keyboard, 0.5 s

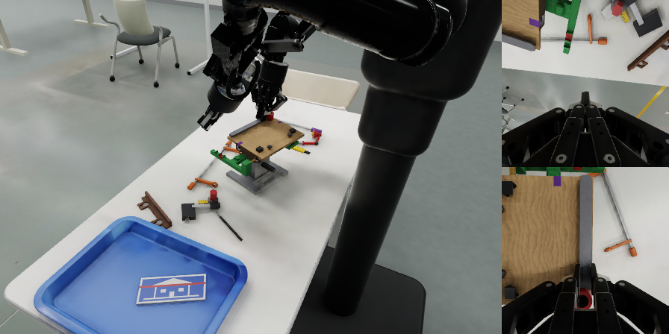R 36 512 941, -23 96 -14, -71 -6 71, 16. L -110 449 773, -42 82 40, -47 17 -86, 0. Camera 677, 0 60 80, 100 -1 0

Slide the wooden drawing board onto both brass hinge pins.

R> a2 r1 s2 q1 x16
